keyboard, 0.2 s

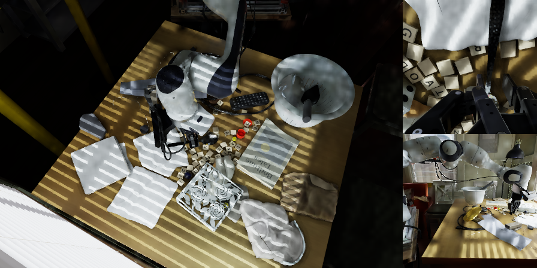R -20 811 390, 15 99 2, -18 1 98, 29. Camera 834, 0 89 45, 100 0 0

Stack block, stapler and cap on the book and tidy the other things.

> f1
